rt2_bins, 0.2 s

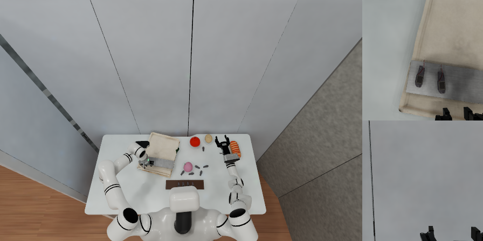R 575 -267 182, 98 20 3, 20 -98 -9, 62. L 404 241 92, 12 -3 -99, 0 -100 3, 28. Camera -83 1 1403, 55 1 -84, 0 -100 -1

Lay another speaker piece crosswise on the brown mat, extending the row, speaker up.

0 128 128 128 128 128 128 0 130 132 126 127 128 127 140
